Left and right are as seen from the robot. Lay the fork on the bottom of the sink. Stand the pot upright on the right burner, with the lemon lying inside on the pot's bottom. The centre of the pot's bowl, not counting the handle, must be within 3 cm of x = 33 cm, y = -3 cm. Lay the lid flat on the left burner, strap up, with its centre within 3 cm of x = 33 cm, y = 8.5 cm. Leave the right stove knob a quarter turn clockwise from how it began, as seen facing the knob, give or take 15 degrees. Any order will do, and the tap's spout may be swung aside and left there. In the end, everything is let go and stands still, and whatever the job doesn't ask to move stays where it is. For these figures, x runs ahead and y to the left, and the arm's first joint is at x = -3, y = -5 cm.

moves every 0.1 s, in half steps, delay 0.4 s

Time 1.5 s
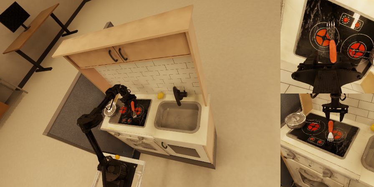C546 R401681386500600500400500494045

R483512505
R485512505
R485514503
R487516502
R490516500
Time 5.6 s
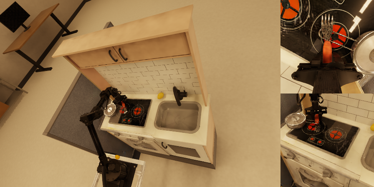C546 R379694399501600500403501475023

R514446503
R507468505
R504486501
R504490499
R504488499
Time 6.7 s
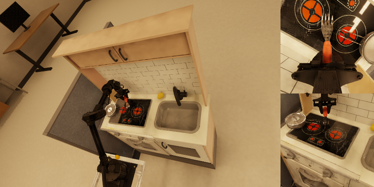C546 R388683401500600499403500476023

hold
hold
hold
R523502488500498500500
R543504476500494500500
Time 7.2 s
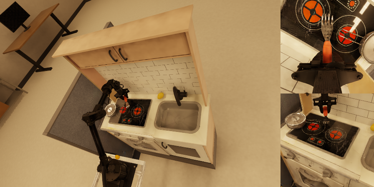C546 R389682401500600499403500475023

R561504467500496500500
R570508462500498500500
R568508464500496500500
R568506464500496500500
R568508464502496500500
R568508462502498500500
R566508462500498502500
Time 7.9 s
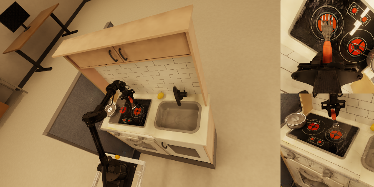C546 R400683394500600498405500469023

R568510462500496502500
R566510464500498500500
R564508461502500500500
R566508462502498500500
R568508462500498500500
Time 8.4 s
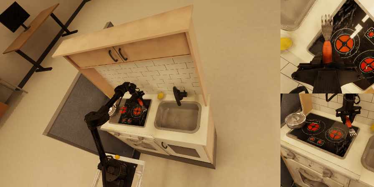C546 R416684386500600499407500462023

R568510462
R567512460
R567514460
R566518462
R566526462
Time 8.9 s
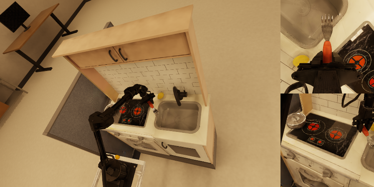C546 R432685377500600499409500458023

R564526465
R550546471
R535568478
R524578482
R510582488
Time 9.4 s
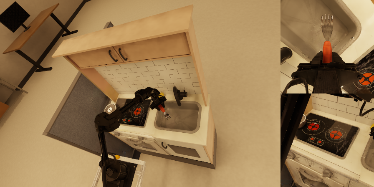C546 R447687367500600499409499458023

R501586494
R496560497
R493546497
R494540497
R496536499
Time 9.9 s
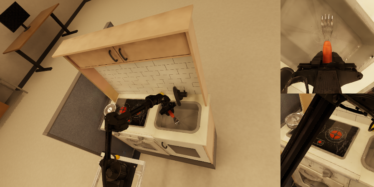C546 R455701364501600500409501459023

R496530499
R496520499500500502514
R496512499502500502513
R496508499502502502508
R496508499
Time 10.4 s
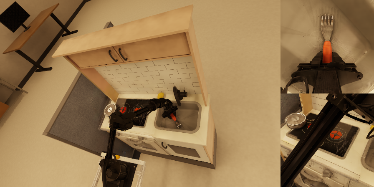C546 R455710363501600499409500459023

R498508500
R496508501
R498482500
R500452500
R502416502
R505384505
R505386505
R505394507
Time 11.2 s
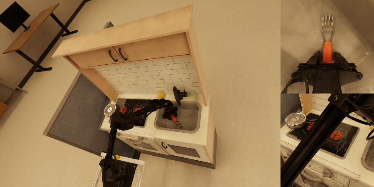C546 R455710363500600498409500458034

R503438505
R502476502
R498494500
R498496500
hold
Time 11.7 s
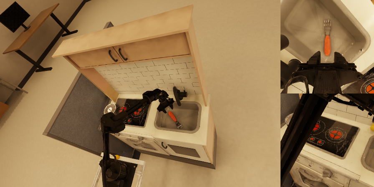C546 R455687364500600499409499458034

R472498507500492502500
R446496514500484500500
R429492519500482498500
R421490530500478498500
R416488533502476498500
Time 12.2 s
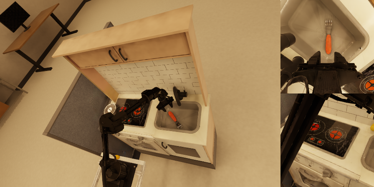C546 R456685364501600500409500458034

R445492522502484498500
R445492520500486500506
R435494522500484498506
R424494526502480498500
R443492522502484500500
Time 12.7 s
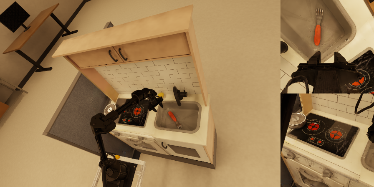C546 R441684367500600499415499447034

R445492520502486500500
R433494520500484500500
R420494524500480498500
R439494519502484498500
R442496517502486500500
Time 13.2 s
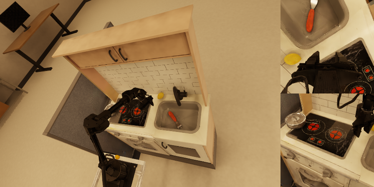C546 R429683371500600498423499436040

R433494520502484500500
R422494524502480498500
R416492525502476498500
R416492525502474500500
R433494520502480500500
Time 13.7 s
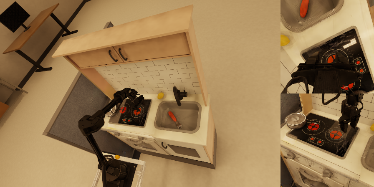C546 R415682375500600498431499428040

R438494517500480500500
R434496518500474500500
R432496518500470500500
R436494516500468500500
R445498512500468500500
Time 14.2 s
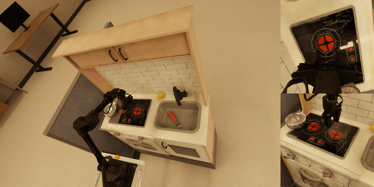C546 R399682380501600499444500417040

R451500511500470500500
R455500510500470500500
R460502509498470500500
R464504505498472500500
R469504504498472500500
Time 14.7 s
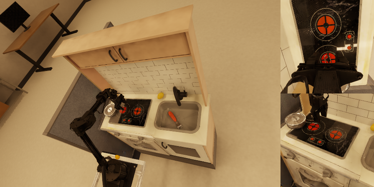C546 R387680383501600501463501407040

R473504505500482500500
R475504505500492500500
R477504504
R479506504
R481508505
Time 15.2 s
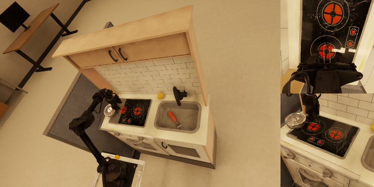C546 R380680385501600501485501401040

R479508504
R481510503
R483510503
R487512502
R490514500
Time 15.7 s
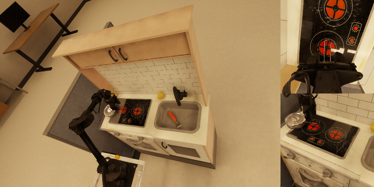C546 R377681386501600500489501401040

R491510502
R492506500
R492504500
R494502501
R494502501
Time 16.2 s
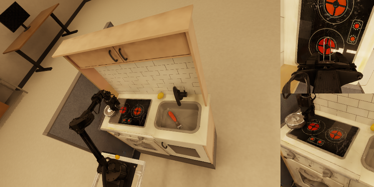C546 R375683386501600499489499401040

R492502500
R494502501
hold
hold
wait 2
R500514502
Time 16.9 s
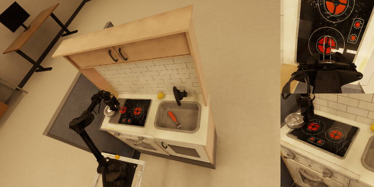C546 R374684386501600499489500401040

R500528502
R500532500
R500528500
R500522498
R501516496
R501508496498500502476
R500504498498500500476
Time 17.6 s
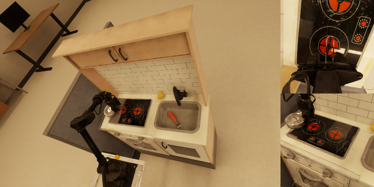C546 R374688388501600502489502401040

R500502498498498500486
hold
hold
hold
R500488498500500500506
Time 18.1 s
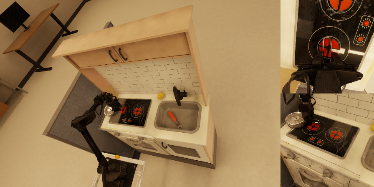C546 R374690388501600501489501401021

R500476498
R500460500
R500450500
R500460502
R501474506
R499484504
R500488502
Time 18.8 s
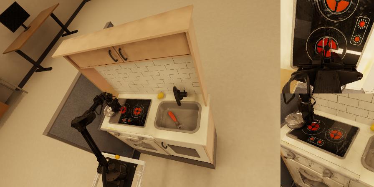C546 R374689386502600497489498401021

R500488502
R499486504
R502490502
R500494502
R500496502
hold
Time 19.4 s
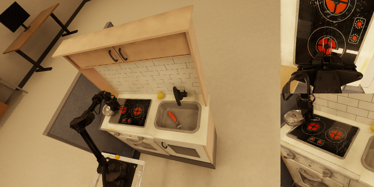C546 R374685386501600498489499401021

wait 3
R525500495
R551502487
R566504482
R585506479
R589506482
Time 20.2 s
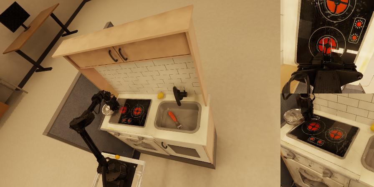C546 R374684387501600500489500401021

R559504489
R557504488
R568506484
R579506480
R562506485500506500500
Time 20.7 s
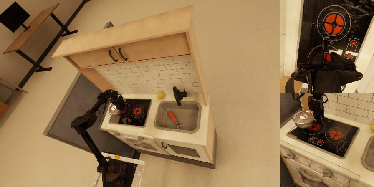C546 R388684383501600499490499400021

R562504485
R568506482
R579506480
R560506483
R558514483
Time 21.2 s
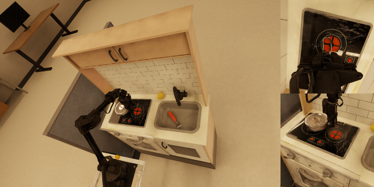C546 R402684381501600499490499400021

R566524482
R554522484
R541530485498506502500
R528536491
R517532495
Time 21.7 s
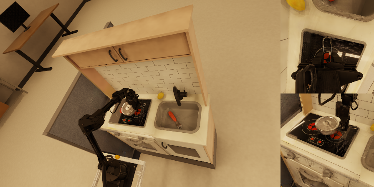C546 R415685377501600499491499400021

R511528496
R507518497500500500516
R507512495500502500516
R505512495498500500510
R505512495
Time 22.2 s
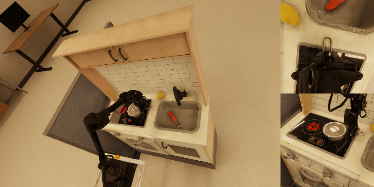C546 R421690375500600498490498401021

R505512495
R503512494
R503510494
R502488498
R502468502
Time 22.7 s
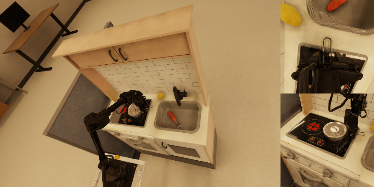C546 R422690376501600499490500401036

R504450503
R505436505
R503454505
R502480502
R500494498
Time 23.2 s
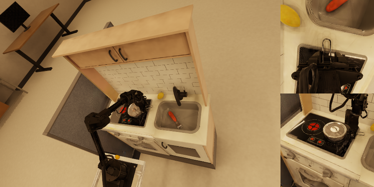C546 R422689375500600498490498401036

R498496498
R500496500
R500494500
hold
hold
hold
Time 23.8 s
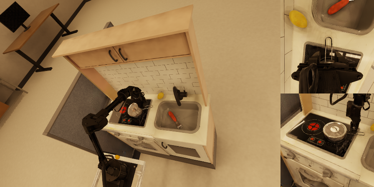C546 R423683376501600500489500401036

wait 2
R479498502500508500500
R461496503500516500500
R450492505500522500495
R446496506500522500495
R448498504500520500495
R455498504500522500500
